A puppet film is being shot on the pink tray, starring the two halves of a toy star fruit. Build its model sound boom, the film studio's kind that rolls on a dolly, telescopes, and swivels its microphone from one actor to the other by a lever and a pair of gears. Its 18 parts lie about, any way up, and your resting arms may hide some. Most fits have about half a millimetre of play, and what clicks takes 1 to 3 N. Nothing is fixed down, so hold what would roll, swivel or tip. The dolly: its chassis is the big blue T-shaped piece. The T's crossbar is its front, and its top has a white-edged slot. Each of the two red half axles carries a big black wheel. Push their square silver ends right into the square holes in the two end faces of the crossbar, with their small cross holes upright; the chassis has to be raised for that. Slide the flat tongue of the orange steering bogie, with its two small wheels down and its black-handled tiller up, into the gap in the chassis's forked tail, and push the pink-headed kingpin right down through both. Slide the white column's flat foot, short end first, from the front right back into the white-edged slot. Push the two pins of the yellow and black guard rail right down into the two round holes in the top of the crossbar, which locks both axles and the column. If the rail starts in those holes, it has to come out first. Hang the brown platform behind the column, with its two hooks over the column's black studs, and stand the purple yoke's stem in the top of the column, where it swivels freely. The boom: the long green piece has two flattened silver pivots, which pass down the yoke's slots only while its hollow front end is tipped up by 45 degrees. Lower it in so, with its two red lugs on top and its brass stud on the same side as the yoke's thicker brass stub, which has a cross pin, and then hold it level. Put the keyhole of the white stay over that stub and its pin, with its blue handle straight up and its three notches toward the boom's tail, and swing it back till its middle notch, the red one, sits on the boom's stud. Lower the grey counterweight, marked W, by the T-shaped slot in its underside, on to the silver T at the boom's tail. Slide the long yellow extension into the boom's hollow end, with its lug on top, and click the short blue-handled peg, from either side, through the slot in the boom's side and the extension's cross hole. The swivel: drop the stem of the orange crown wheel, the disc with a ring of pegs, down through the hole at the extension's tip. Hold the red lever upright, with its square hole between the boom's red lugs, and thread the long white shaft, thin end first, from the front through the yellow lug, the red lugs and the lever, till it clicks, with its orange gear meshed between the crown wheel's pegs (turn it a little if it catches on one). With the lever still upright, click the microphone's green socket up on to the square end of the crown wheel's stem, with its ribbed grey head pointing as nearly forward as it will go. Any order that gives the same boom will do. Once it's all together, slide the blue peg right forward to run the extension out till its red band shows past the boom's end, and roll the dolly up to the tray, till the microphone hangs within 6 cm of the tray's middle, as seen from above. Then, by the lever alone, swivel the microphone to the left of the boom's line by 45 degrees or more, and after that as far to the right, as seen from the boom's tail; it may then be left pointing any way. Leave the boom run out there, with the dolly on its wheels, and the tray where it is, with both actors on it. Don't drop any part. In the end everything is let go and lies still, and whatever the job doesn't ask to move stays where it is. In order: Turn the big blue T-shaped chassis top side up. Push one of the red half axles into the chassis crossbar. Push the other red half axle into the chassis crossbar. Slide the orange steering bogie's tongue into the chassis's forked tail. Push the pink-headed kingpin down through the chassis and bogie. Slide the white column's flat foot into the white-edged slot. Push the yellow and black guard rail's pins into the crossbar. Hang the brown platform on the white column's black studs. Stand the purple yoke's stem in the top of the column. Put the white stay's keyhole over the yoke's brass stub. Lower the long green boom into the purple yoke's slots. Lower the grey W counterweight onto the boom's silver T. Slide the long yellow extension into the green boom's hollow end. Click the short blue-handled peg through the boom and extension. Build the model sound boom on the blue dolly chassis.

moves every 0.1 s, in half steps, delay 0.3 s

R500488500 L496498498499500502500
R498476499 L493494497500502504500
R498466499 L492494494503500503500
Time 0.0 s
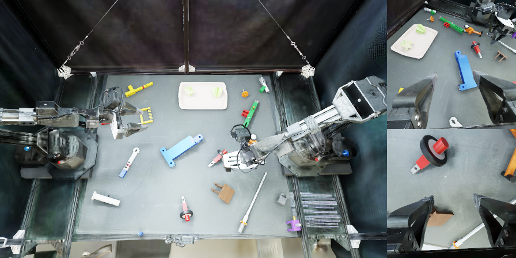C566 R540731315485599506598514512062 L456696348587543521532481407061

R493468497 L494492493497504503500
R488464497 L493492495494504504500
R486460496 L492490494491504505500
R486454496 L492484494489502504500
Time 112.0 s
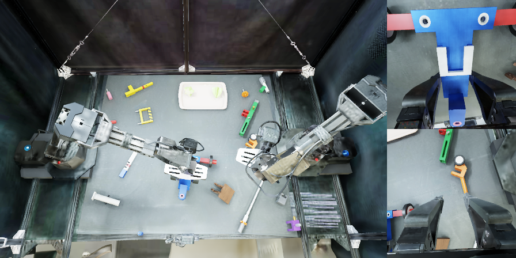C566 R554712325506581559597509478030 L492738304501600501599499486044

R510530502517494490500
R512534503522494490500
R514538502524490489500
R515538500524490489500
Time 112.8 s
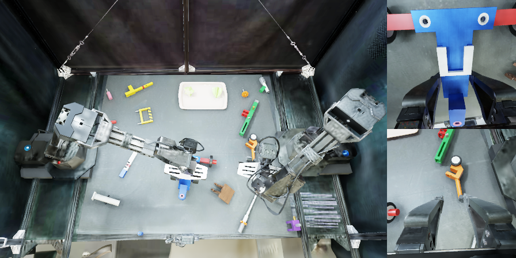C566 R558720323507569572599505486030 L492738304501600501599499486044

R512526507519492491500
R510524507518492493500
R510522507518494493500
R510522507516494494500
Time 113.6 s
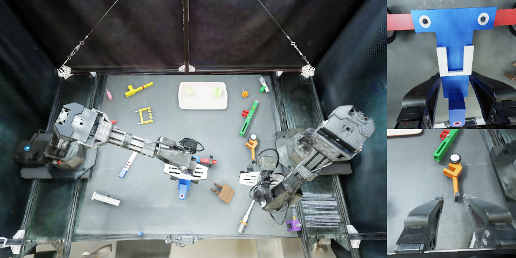C566 R560728322503557582600502495030 L492738304501600501599499486044

R509516510511496496500
R508518512509498495500
R508516512509498495500
R510516513511498496500
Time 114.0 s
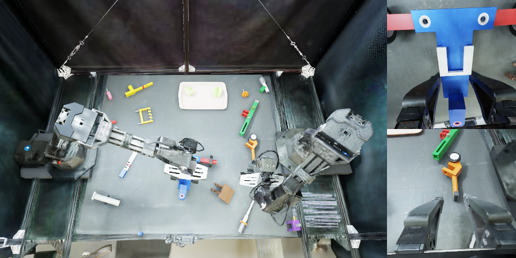C566 R560729322503556583600501496030 L492738304501600501599499486044

R509516510511498496500
R509516510509498495500
R508516512509498495500
R510516513509498495500
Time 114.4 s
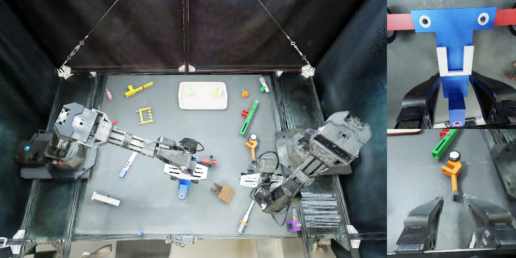C566 R561731322502555583600501497030 L492738304501600501599499486044

R508514512509498495500
R508510512509498495500
R507508509509498495500
R506506511509500495500
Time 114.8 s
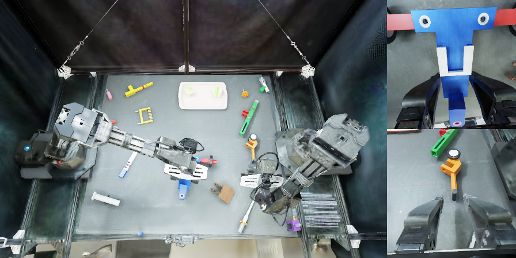C566 R561733322502554584600501497030 L492738304501600501599499486044

R507506509509500495500
R506504511508500497500
R505502509505500498500
R502502505
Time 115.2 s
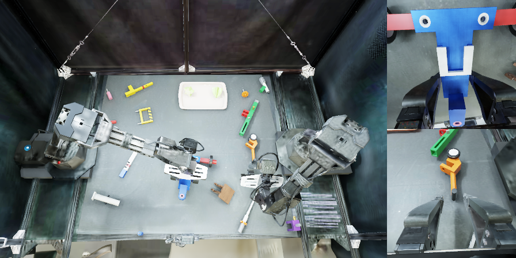C566 R562733322502554584600501498030 L492738304501600501599499486044

hold
hold
hold
hold
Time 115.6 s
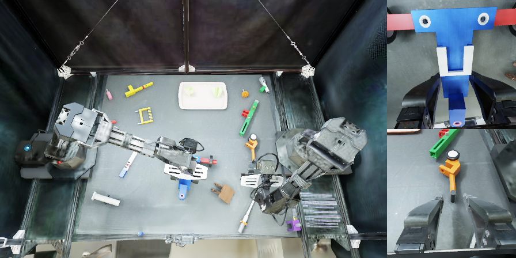C566 R562734323502552586600499498030 L492738304501600501599499486044

R501504509
R501508518503500499500
R499510522
R499512523
R499512522
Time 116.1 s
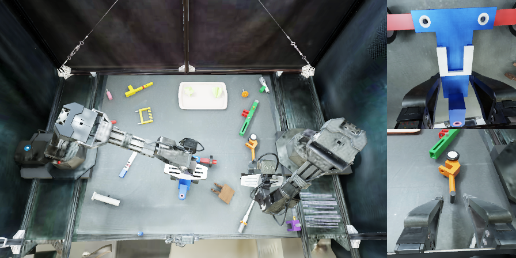C566 R562734324502551586600499498030 L492738304501600501599499486044

R500510520
R499508517
R499508517
R499508517
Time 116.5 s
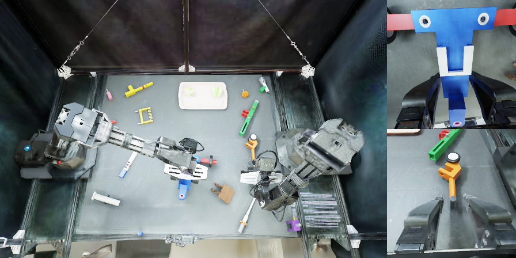C566 R562736327502550587600499499030 L492738304501600501599499486044

R501506513
R502506512
R502506512
R502508512
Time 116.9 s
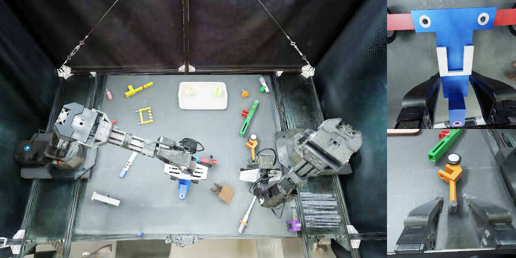C566 R562737330502550587600499499030 L492738304501600501599499486044

R501508513
R501508513
R501506513
R501506513
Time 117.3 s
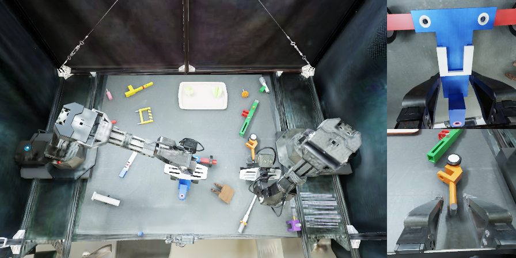C566 R562738331501550587600499499030 L492738304501600501599499486044

R501506513
R501508513
R501506513
R501504509
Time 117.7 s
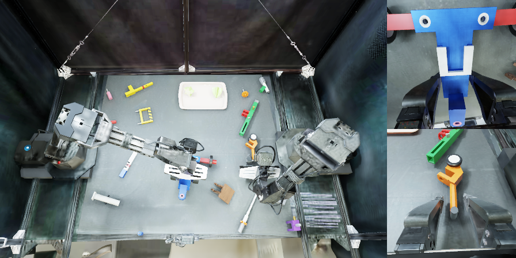C566 R562739333501550586600499499030 L492738304501600501599499486044

R501502507
R502502505
R503502503
R503502503
